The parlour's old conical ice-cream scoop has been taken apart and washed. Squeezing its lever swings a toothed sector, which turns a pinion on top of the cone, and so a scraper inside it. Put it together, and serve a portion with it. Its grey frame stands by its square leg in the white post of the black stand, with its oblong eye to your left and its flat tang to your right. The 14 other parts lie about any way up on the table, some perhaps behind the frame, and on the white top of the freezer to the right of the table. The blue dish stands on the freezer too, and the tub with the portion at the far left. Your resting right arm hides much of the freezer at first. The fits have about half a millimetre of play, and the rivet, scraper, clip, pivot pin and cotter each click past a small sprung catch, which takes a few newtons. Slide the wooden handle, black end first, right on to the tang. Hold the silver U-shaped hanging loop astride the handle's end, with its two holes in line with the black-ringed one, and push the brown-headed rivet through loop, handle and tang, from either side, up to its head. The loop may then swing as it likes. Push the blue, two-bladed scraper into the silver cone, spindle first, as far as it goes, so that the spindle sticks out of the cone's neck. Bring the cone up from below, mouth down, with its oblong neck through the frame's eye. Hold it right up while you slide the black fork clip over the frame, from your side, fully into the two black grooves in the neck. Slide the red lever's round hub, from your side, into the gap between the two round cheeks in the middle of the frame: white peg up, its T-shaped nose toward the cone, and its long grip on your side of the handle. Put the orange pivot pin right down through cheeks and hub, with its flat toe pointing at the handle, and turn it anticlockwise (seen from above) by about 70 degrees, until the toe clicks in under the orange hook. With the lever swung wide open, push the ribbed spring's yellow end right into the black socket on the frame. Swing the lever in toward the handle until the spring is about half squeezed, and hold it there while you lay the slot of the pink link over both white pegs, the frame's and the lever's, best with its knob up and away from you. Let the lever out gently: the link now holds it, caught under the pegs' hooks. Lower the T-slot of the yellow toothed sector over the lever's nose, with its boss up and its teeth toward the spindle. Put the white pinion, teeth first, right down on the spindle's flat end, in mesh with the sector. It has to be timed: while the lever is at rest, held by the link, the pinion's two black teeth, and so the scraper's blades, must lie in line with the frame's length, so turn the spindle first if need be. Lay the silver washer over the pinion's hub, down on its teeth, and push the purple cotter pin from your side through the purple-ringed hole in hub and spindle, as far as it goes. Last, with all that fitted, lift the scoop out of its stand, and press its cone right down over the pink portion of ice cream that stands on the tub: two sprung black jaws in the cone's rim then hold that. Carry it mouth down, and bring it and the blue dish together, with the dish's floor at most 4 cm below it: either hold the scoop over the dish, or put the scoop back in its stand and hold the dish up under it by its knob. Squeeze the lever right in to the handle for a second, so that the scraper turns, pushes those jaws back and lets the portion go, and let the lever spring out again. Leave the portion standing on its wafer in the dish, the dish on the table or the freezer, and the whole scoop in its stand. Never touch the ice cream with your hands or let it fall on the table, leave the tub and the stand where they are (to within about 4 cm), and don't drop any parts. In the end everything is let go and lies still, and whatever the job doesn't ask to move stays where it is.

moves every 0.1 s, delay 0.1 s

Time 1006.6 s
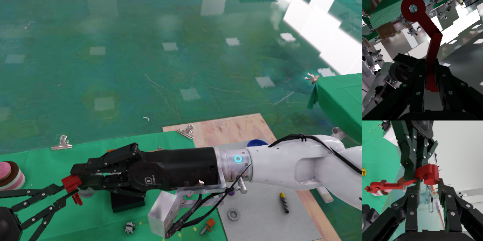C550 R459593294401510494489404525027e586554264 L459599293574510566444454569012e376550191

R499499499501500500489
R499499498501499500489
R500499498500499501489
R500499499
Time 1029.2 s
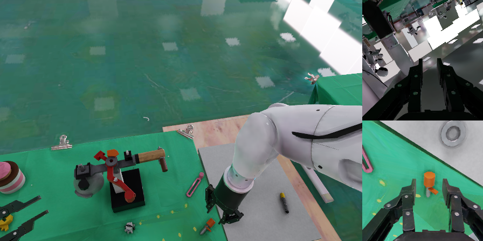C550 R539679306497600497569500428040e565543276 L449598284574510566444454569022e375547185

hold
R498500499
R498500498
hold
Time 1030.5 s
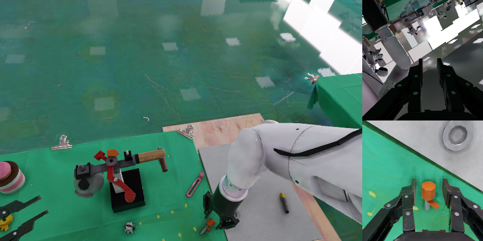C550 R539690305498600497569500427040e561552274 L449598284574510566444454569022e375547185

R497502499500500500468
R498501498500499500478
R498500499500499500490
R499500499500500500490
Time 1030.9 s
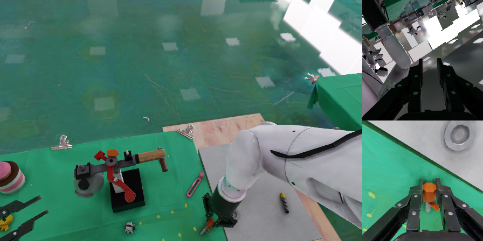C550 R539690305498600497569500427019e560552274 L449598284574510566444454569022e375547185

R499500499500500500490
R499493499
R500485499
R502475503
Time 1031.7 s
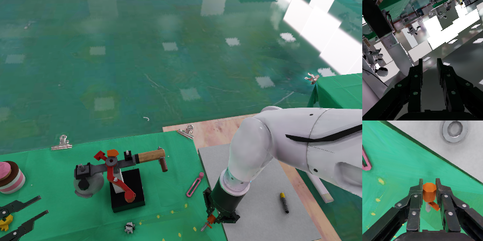C550 R538680305498600498569500428019e565544275 L449598284574510566444454569022e375547185

R501501499
hold
hold
hold
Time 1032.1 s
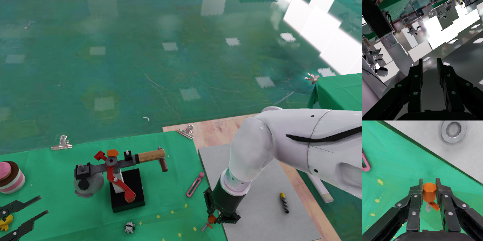C550 R538681305498600497569500428019e566545275 L449598284574510566444454569022e375547185

hold
R494498504503496502490 L498510511499498503500
R487496508506491505490 L495521523497497506500
R485494512507490506490 L495523527496496506500
R488494513507491505490 L496522527497496506500
R486494512507490505490 L496524527496496507500
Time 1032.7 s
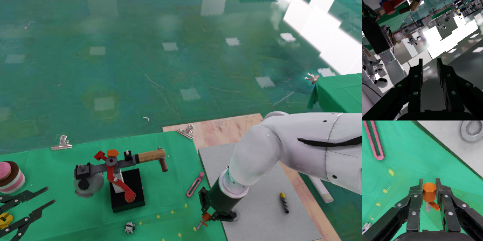C550 R533679308491600504576509436019e570543274 L447606292570518569444453569022e375547188

R486494511507490505490 L496523527496496507500
R486493510508491505490 L496523527497496507500
R485493510508491505490 L496524527496496507500
R486493510508490505490 L496522527496496506500
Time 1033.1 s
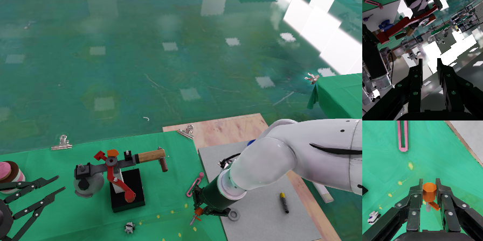C550 R526677311483598512583521449019e576542273 L445616303563529572445452568022e376548192

R483492511509489506490 L499512515498498504500
R479492511510487507490 L502505503
R478491510511486508490
R477490509512487508490e519509488
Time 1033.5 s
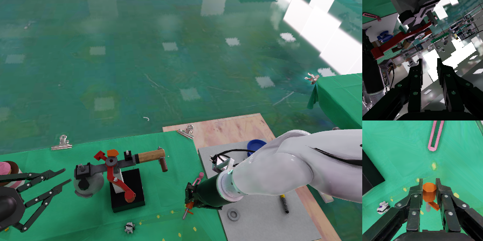C550 R519674315473594520588532466019e580542271 L444620308560533573445451568022e376548195

R477489508512487508490
R476489507512487507490
R477488507512488507490
R475487505513487507490
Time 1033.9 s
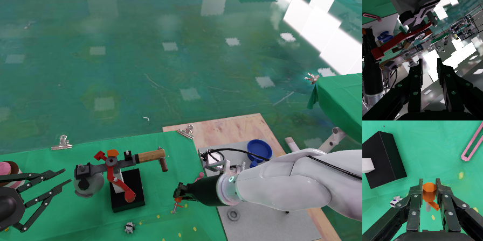C550 R508669319457585530588547493020e587546266 L444620308560534573445451568022e376548195

R476486504513488507490
R476485502514487507490
R476483500514488506490
R477483498513488506490
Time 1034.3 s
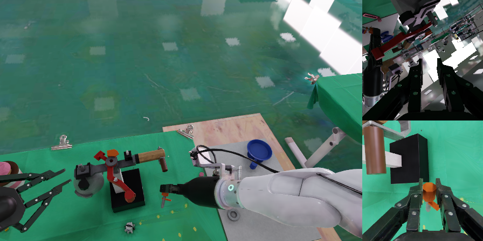C550 R498663321444575536583554517019e590548263 L444620308560534573445451568022e376548195

R476479499514489506490e505508493
R477477499515488505490e506511491
R477473498515490506490
R479474497517489504490
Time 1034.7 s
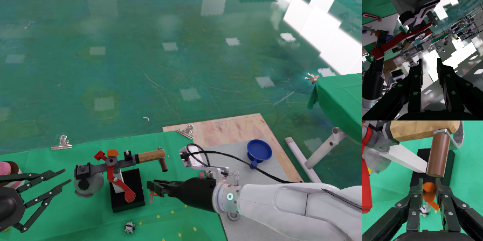C550 R488653321431561540572553544019e593553260 L444620308560534573445451568022e376548195

R480471498516491504490e504507493
R481469501516491504490e502502498
R489480502508496504490
R490480504509495501490
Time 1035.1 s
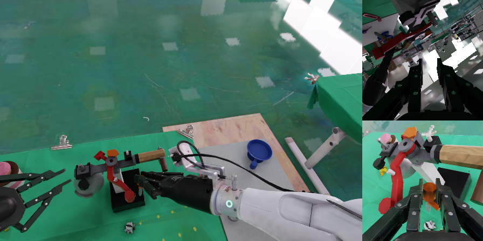C550 R480643320423548542563545563019e595556257 L444620308560534573445451568022e376548195

R487474506513494501490
R487473507512495502490
R488476506511496501490
R486474508513495500490
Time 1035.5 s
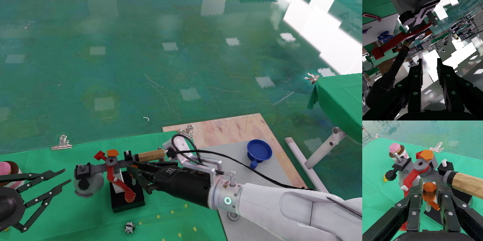C550 R476634322419540543557536574019e595557256 L444620308560534573445451568022e376548195

R486473508511496501490
R483475507512496500490
R478472507514495500490
R479477504511496501490
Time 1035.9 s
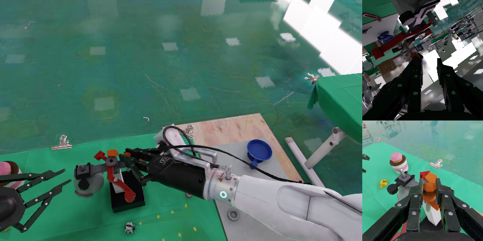C550 R470623326417532545552519583019e594558256 L444620308560534573445451568022e376548195

R479482504510497500490e492514498
R479486503509498499490
R480488501509498500490
R483491500506498500490
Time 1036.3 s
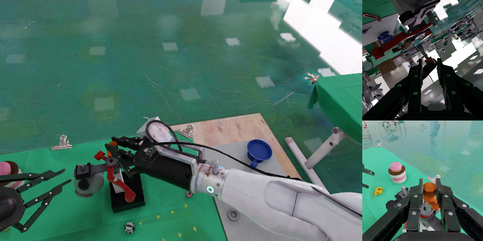C550 R463616329415526546549505587019e592562256 L444620308560534573445451568022e376548195

R489495500503498500490
R494500500
R497506500
R497508498
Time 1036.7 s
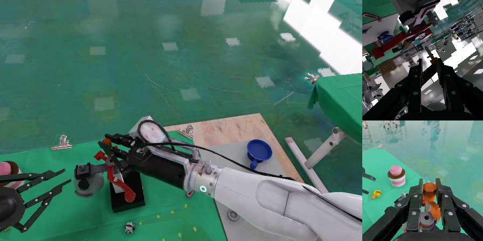C550 R460615329415524546548501588019e589564256 L444620308560534573445451568022e376548195

R497508497
R498508497
R498508497
R497506498
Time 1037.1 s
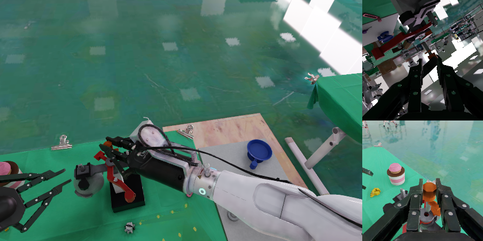C550 R460618329415524546548501588020e588565256 L444620308560534573445451568022e376548195

R497504498
R497501498
R498500498
R498500498
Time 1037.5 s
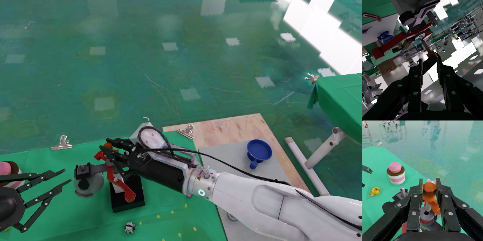C550 R459619329415524546548501588020e587566256 L444620308560534573445451568022e376548195

R498500498
R498500498
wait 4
R499501501502501501505
R499504502503502502500
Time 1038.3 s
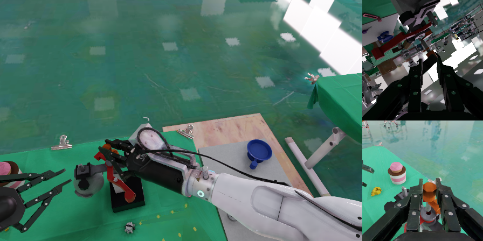C550 R459619329414524546548501588020e587567256 L444620308560534573445451568022e376548195

R500507500
R500506499
R500505501
R500507500
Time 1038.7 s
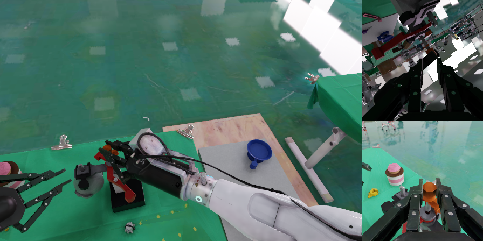C550 R459621329415521548549500587020e586570254 L444620308560534573445451568022e376548195

R499508499
R500509499
R501509499
R502508498
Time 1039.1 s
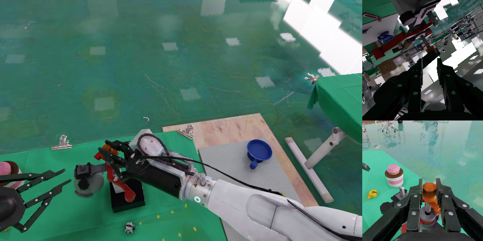C550 R458621330415520548549500587020e585571254 L444620308560534573445451568022e376548195

R502508498
R502508498
R502505499
R501503499
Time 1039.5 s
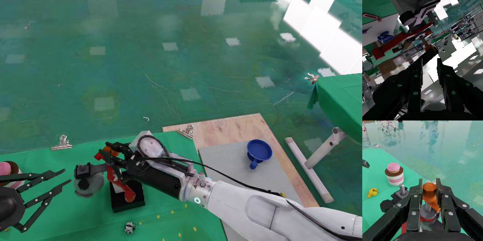C550 R458623329415521548549500587020e584571254 L444620308560534573445451568022e376548195

R501502500
R501502500
hold
hold
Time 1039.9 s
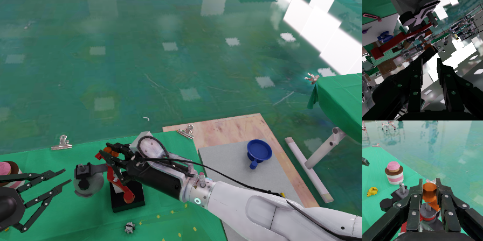C550 R459624329415521548549500587020e584571254 L444620308560534573445451568022e376548195

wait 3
R501502499501499504500
R503503499502498507500
R502506498502499504500
R500507499502499502500
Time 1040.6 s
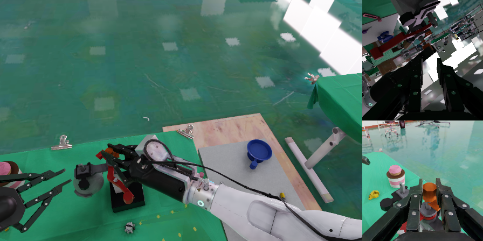C550 R460624329413516547548502588020e582573254 L444620308560534573445451568022e376548195

R500505500
R499504500
R499505500
R499505500
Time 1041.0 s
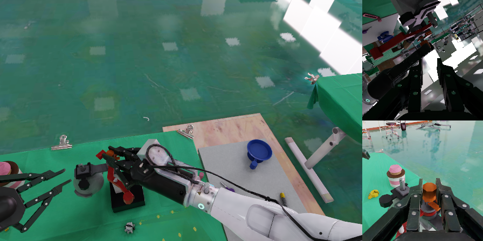C550 R460627329413514546547501588020e579575254 L444620308560534573445451568022e376548195

R499502500
hold
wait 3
R500501500500494500490
R500500499501488500490
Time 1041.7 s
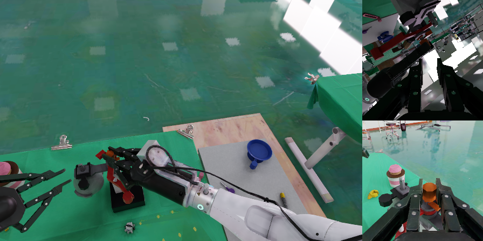C550 R460627329412513545546502589020e577576254 L444620308560534573445451568022e376548195

R498499499503491498516
R498499499502497498516
R500499500500500500512
R501495502
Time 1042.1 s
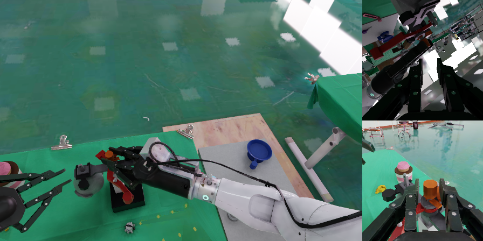C550 R459629328408515537538501593032e572574258 L444620308560534573445451568022e376548195

R500495502
R499495501
R500496502
R499499502499500496500
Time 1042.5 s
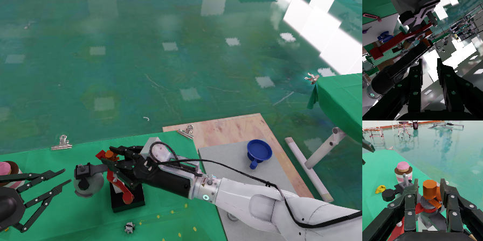C550 R459628328408514537538501593033e572573259 L444620308560534573445451568022e376548195

R497503503497501491500
R499505505496501488500
R504506505495501485500
R504503504494500483500
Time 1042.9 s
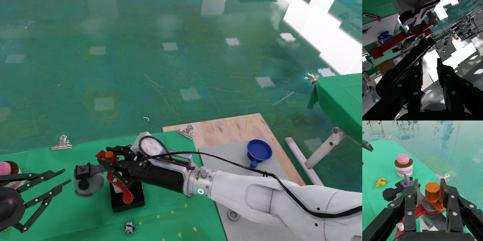C550 R457630328411528536538501592033e577564263 L444620308560534573445451568022e376548195

R504500504494500483500
R504499505495500483500
R503500503495500482500
R501500502495499482500
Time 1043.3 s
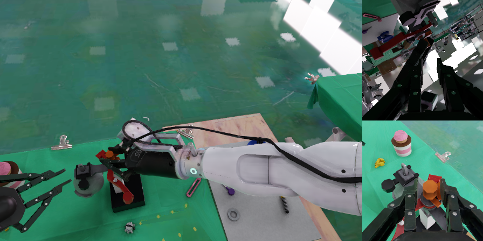C550 R459631329421551533539502592033e576543272 L444620308560534573445451568022e376548195

R500500501495501483500
R499500500495504483500
R498500498495507485500
R498500499495508486500
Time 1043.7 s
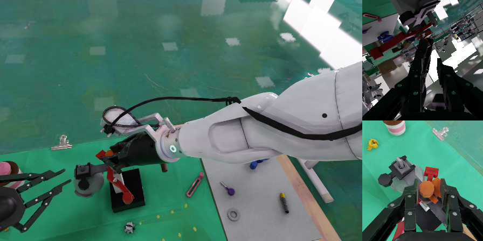C550 R460631329436571531545502589033e558519278 L444620308560534573445451568022e376548195

R498500499497504491500
R497499498501499496500
hold
hold
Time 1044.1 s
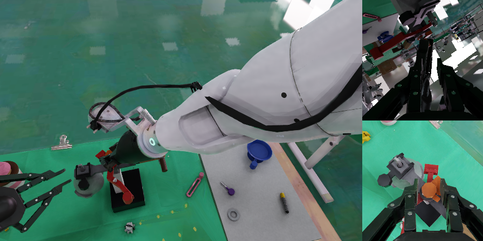C550 R460631329445577532551500586034e543508276 L444620308560534573445451568022e376548195

hold
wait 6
R500500499
R501500498
R501500498500500500475
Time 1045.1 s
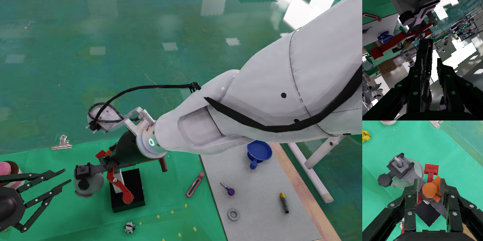C550 R459631328445578532550500587034e543508276 L444620308560534573445451568022e376548195

R502500501500501500475
R501500501500500500483
R500500500500500500489
R500500500500500500489
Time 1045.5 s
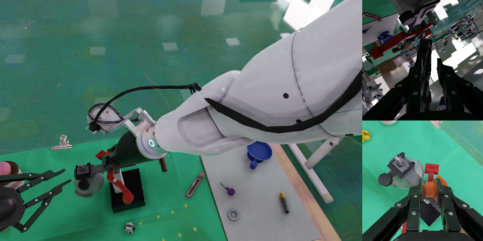C550 R459631328446578532550500586020e543508276 L444620308560534573445451568022e376548195

R501500500500500500489
hold
hold
R500500500500493500490
R500500499500485500490
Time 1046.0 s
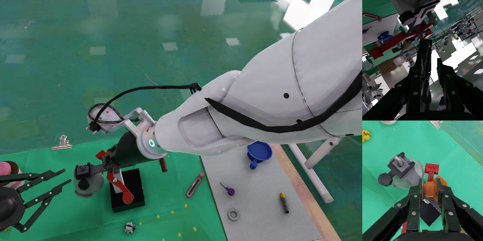C550 R459631328445577531549500587020e543508276 L444620308560534573445451568022e376548195

R500501499500482499490
R500502499501481498490
R500502498501481498490
R500502498500482499490
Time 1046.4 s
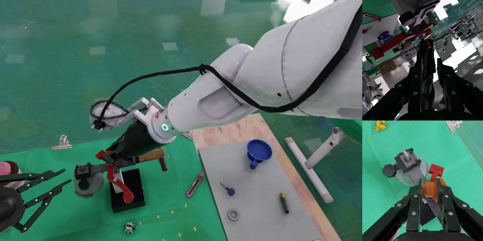C550 R459631328440578519529499596020e543512277 L444620308560534573445451568022e376548195

R500502499500489500515
R500502500500497500515
R500502500500500500512
hold
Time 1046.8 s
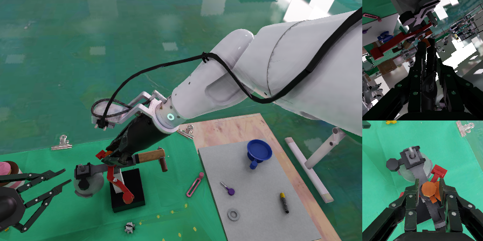C550 R459631328438578509514499599032e542521278 L444620308560534573445451568022e376548195

hold
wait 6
L502500501504505505500
L505500502508510510500
R509488498 L507499503509512511512
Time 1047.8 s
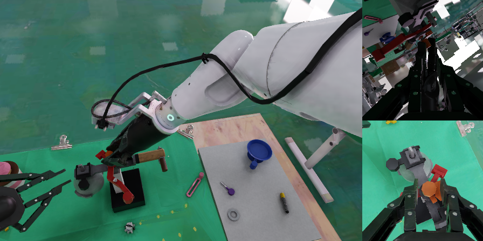C550 R459631328438578509514499599034e543520278 L444620308561534571451446568022e377548196

R518476497 L508499502508512511512
R516478504 L505500502505507507508
R522485502498505504500e536493499 L506500502506508507500
R531490495494508507500e553499498 L506501501508511510500
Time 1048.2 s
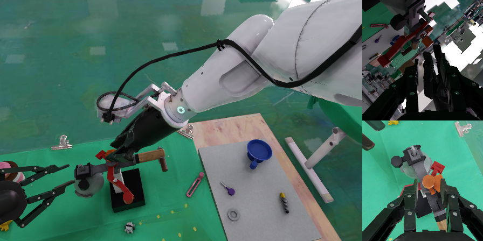C550 R464625326437578509514500599034e548515278 L446620309566536566468433568033e378548201

R525491502497507506500 L505499502505507507500
R525496504497508506500 L505499501504506506500
R529500496495509508500 L505501500506508508500
R535504498494510507500 L505499502506508508500
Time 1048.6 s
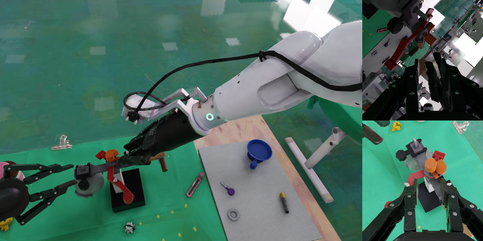C550 R474623324431572510523508597034e565516276 L448620310569538562484425564033e379548205

R535504497494510508500 L506500501505508507500
R534502495494509509500 L505500502506509508500
R536505493494510508500 L504501502506508508500
R536505494494510507500 L505499502506508508500
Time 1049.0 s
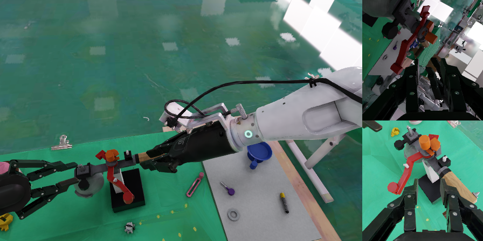C550 R487625322425565514533518593034e581522272 L449620310571541557500419558033e380547210

R536504493494511508500 L505500501506509508500
R535504494495510508500 L505500502506509508500
R521502496496506504500 L506501502506510509500
R508500500499503501500 L506500502508512511500
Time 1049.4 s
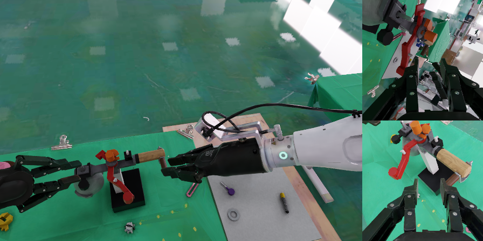C550 R500626319421559519542528586034e594527265 L451620311573545552516415550033e382546215

R500498501e504502497 L506499503509512512500
R501499501 L506500502508512511500
R502500501 L506501503508513511500
L506501503508513512500
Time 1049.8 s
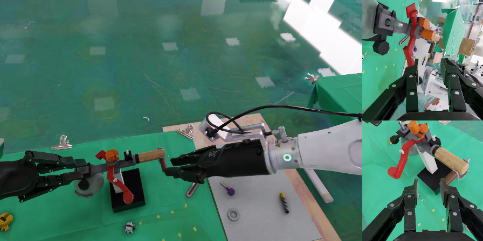C550 R501626319421558520543529586034e596528263 L452620312573551545538414535033e385543221

L506500503508513512500
L505500503508513511500
L505500504508513511500
L506501503508513512500
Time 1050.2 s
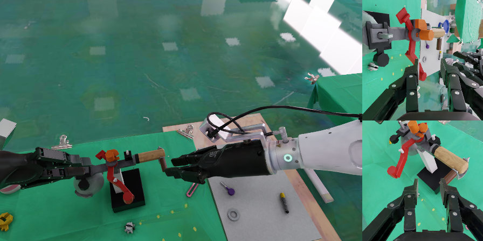C550 R501626319421559520543529586034e596528263 L454620314572557539555418518033e389540228

L505500504509513512500
L504501504509513511500
L504501504508513511500
L504501504507513511500
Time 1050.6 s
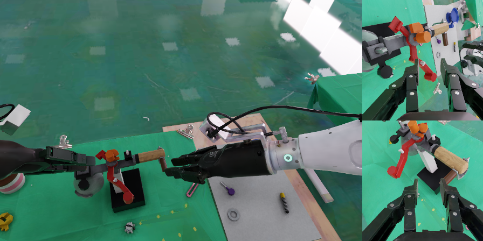C550 R501626319421558520543529586034e596528263 L455621316568565534570429494033e394536235

L504500505508513511500
L504501505508513512500
L503501505508513512500
L504500506508514511500
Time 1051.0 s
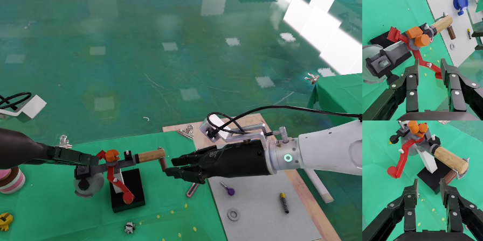C550 R501626319421558520543529586034e596528263 L456621318563572529578443472033e399532240

L503501506507514511500
L503501505507513511500
L503500505508514511500
L502501506508514511500
